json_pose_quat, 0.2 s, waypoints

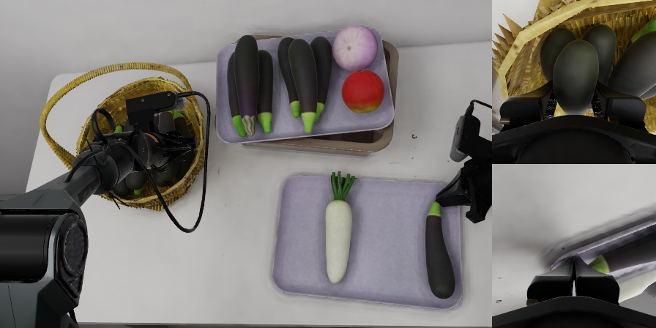R 322 -185 18, -5 61 -79, -90 31 30, 0. L 414 294 71, 47 1 -88, -13 99 -5, 36. Camera 0 3 863, 42 16 -89, 3 -99 -17
{"right": {"position": [0.322, -0.185, 0.018], "rotation": [0.154, -0.513, 0.794, 0.286], "gripper": 0.000}, "left": {"position": [0.414, 0.294, 0.071], "rotation": [0.243, -0.069, 0.968, -0.010], "gripper": 0.036}}

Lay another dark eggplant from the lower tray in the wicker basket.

{"right": {"position": [0.321, -0.186, 0.018], "rotation": [0.157, -0.513, 0.795, 0.282]}, "left": {"position": [0.416, 0.293, 0.068], "rotation": [0.244, -0.068, 0.967, -0.009], "gripper": 0.020}}
